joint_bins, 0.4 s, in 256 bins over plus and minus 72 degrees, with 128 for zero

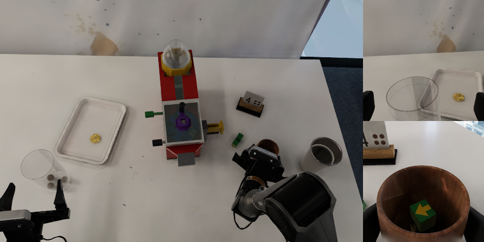R joints 30 112 -25 65 -63 -8, 345 -281 57, 82 -42 -39, -46 -89 0, 76. L joints 7 1 0 0 10 5, 185 325 197, 98 16 -12, 14 -98 -13, 100. Camera -5 -18 854, 50 0 -86, 2 -100 1

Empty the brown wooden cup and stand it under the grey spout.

97 107 134 80 167 128 162 128 128 128 128 128 128 255
